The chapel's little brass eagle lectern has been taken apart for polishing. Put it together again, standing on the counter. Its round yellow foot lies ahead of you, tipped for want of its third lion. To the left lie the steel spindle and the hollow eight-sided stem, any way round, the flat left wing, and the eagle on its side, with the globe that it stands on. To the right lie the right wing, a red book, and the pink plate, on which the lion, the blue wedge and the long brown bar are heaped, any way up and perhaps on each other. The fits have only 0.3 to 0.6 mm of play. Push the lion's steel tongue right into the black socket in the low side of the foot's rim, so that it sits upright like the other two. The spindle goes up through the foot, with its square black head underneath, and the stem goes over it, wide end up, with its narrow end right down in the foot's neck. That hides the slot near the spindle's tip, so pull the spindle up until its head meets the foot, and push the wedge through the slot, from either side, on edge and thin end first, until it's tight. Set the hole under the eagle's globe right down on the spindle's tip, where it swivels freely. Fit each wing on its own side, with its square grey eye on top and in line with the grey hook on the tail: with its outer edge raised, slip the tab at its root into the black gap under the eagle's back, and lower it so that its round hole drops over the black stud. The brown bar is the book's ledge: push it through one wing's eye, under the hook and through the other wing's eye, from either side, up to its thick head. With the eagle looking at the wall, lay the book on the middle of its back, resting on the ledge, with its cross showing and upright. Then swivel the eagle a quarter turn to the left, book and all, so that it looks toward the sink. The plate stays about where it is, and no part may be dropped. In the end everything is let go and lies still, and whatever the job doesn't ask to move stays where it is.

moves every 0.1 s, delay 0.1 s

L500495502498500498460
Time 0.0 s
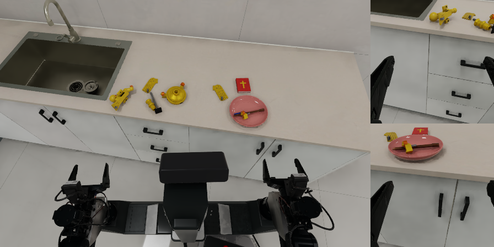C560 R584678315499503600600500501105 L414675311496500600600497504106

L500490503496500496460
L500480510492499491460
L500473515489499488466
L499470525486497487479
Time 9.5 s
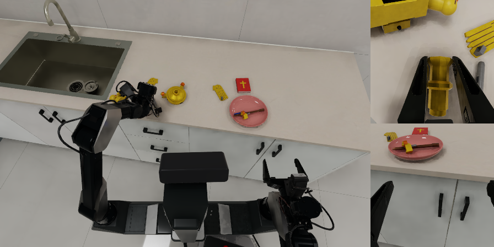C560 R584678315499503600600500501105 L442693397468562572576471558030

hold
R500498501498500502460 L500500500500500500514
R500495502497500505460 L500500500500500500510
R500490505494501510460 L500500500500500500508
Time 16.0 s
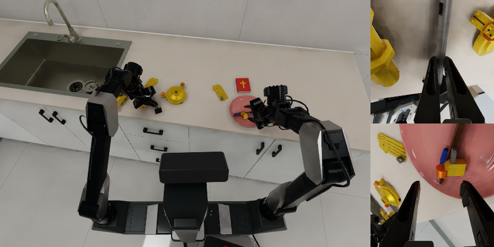C560 R564684370471577557534564431044 L464695389551586510578450537010

L503477501506500500491
L508477500511499502491
L513481500515498505491
L518487495517499507491
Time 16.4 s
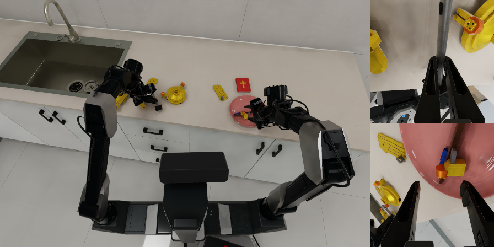C560 R564684370471577557534564431044 L466689390546586522580449533010

L520492494518499508491
L520494494518499508491
L520495494517499508491
L520495495517499508491
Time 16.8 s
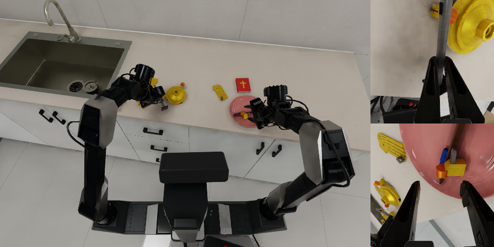C560 R564684370471577557534564431044 L473687389533584543586454524010

L521494495518499508491
L521494495518499508491
L522494495518499508491
L521494495518498508491
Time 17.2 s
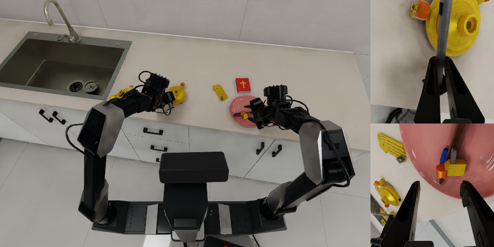C560 R564684370471577557534564431044 L480686389520575563591462517010

L521494495518499508491
L521494495518499509491
L521494496518499509491
L522496496518499509491
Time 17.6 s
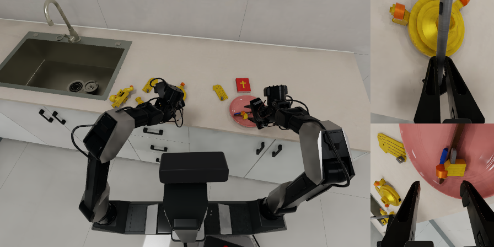C560 R564684370471577557534564431044 L487684388508559580595471511010

L522497496518499508491
L521497496518499508491
L521498496517498509491
L521498496517498509491
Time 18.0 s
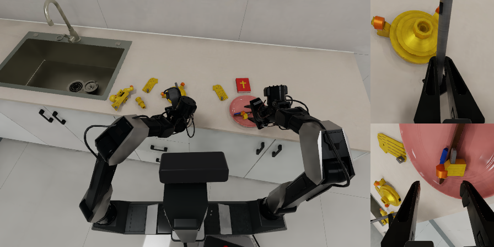C560 R564684370471577557534564431044 L495682387498538592598483509010

L521497496518498508491
L520496496518498508491
L520498496517498508491
L518502496515498506491
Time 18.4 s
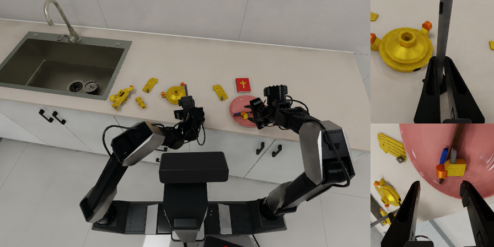C560 R564684370471577557534564431044 L502680386492514599600496508010

L515506496513498505491
L509510498508499503491
L504510500504500500491
L500506501
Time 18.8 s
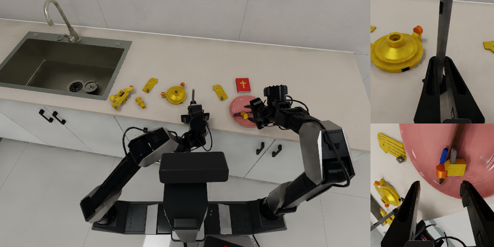C560 R564684370471577557534564431044 L507685385491502600600501509010

L499503501
L499504501
L499505501
L499504501
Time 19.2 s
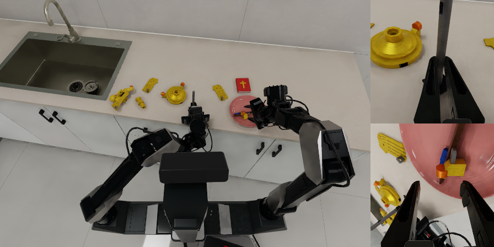C560 R564684370471577557534564431044 L507687385491502600600501509010

L499502501
L499502501
hold
hold
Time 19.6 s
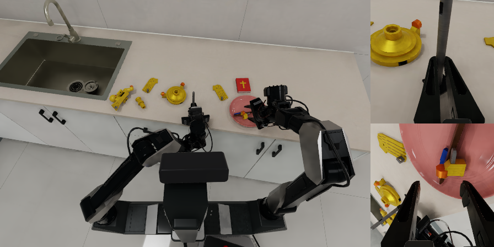C560 R564684370471577557534564431044 L507687385491501600600500509010

hold
hold
L499501500501499500516
L499500500501499500516
L499501500500500500513
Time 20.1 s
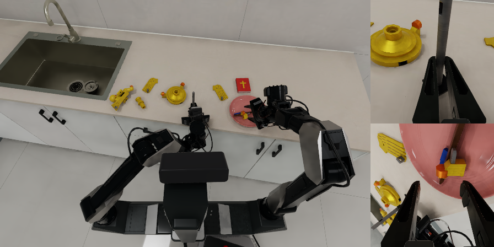C560 R564684370471577557534564431044 L507687385490501600600500510023

hold
hold
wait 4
L500499498
L501500495
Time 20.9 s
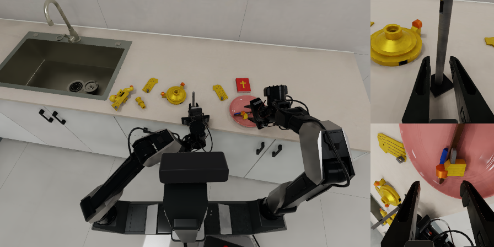C560 R564684370471577557534564431044 L507687385490501600600500510024

L501500490
L502500485
L501499482
L499498482500501501500
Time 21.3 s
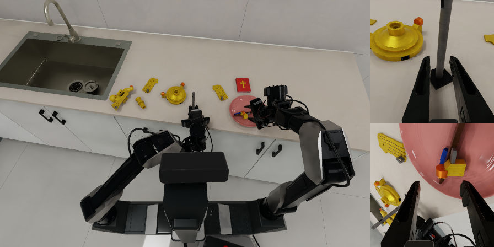C560 R564684370471577557534564431044 L507687381490501600600500510024

L489495485498505502500
L481491488496509503500
L472487499496511504500
L466486511495511505500
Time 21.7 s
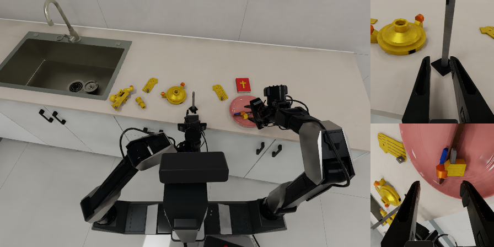C560 R564684370471577557534564431044 L503684376502504600600504498024

L468491525495509504520
L474493532496507503520
L482495530498505502511
L485498526498503502500
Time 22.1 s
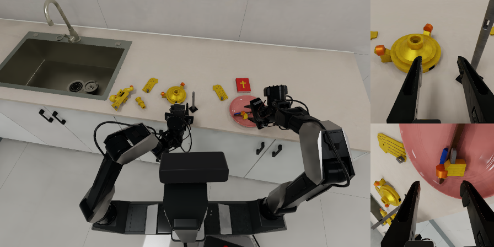C560 R564684370471577557534564431044 L492682385514510599599508486044

L489497523499503502500
L491496520499503502500
L492496517
L494497514499501501500
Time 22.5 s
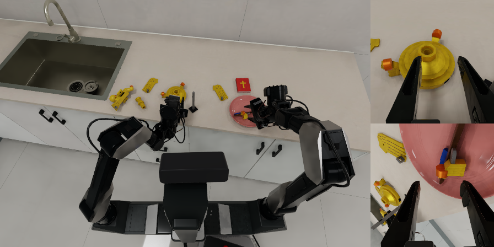C560 R564684370471577557534564431044 L489681392518513598598510481044

L496498510
L495498509500501501500
L497498508500502501500
L496499508
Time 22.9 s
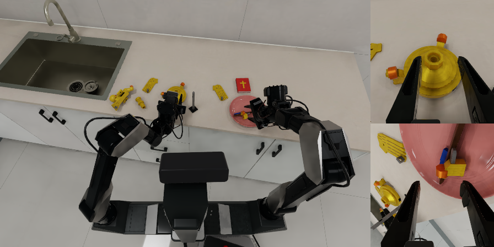C560 R564684370471577557534564431044 L488681395520514597597511479044

L496498508499501500500
L497498508
L498498505
L499499503
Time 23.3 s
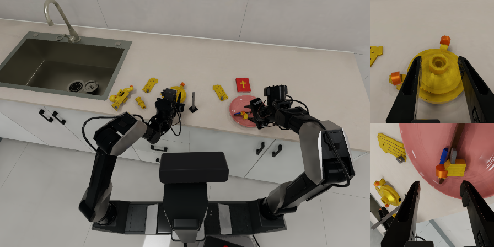C560 R564684370471577557534564431044 L487680398521515597597511478044

hold
hold
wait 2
R503500501500502499473
R506500502499504497473
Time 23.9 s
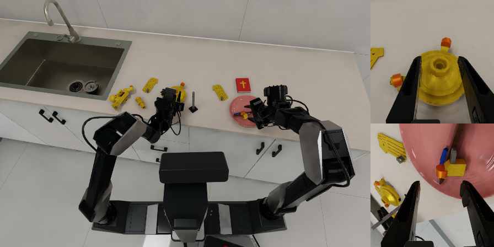C560 R564684370472577557533564431033 L487680398521515597597510478044

R513501505499509493484
R517501507499512491500
R518502507499512490500
R520502506498513489500
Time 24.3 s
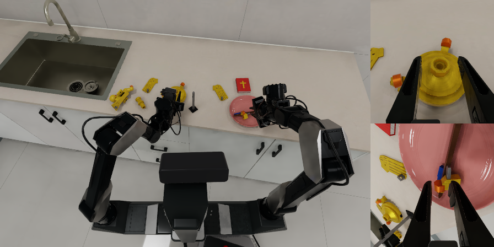C560 R571684372490580560529560425018 L487680398521514597597510478044

R519503506498513490500
R516502506498511491500
R511502505499508493500
R509501504499507494500
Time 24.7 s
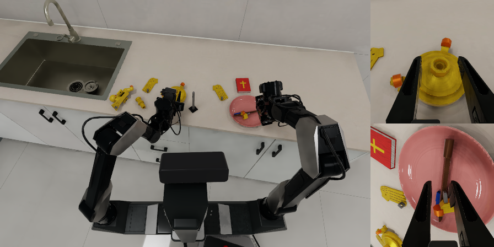C560 R578685375509581558523555420018 L487680398521515597597510478044

R508501503499506495500
R508501503499505496500
R507501503499505496500
R506501502499504496500
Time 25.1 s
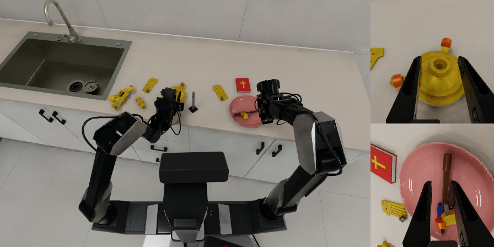C560 R582685376519580556520553418018 L487680398521515597597510478044

R505501502500504496500
R506501502500504496500
R504501502499502498500
hold
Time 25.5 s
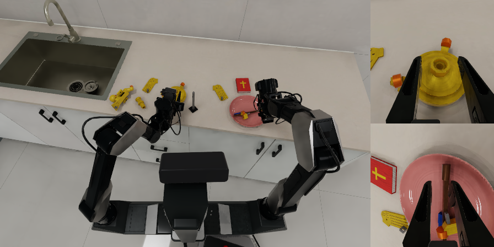C560 R584685377525580555518552416018 L487680398521515597597510478044

hold
hold
hold
R496499499500498501529
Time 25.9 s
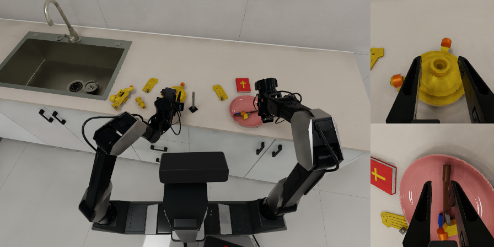C560 R584685377525580555518552416018 L487680398521515597597510478044

R492499497499496503529
R483498494498491507517
R476497492498487509500
R474495492498485510500
